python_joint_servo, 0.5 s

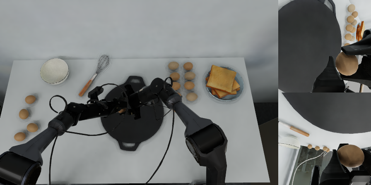R joints 26 119 -86 54 56 66, 341 35 113, -11 72 -68, -95 -28 -14, 47. L joints -20 100 -54 -80 33 32, 342 38 119, 30 -70 -65, 7 -66 75, 59. Camera 67 -48 985, 36 1 -93, -2 -100 -1
right.servo_j([0.447, 2.081, -1.494, 0.942, 0.985, 1.160])
right.gripper.move(0.047)
left.servo_j([-0.355, 1.751, -0.941, -1.400, 0.584, 0.553])
left.gripper.move(0.059)

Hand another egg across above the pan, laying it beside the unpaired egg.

right.servo_j([0.318, 1.962, -1.337, 0.783, 0.938, 0.955])
right.gripper.move(0.043)
left.servo_j([-0.064, 1.479, -0.771, -1.119, 0.698, 0.314])
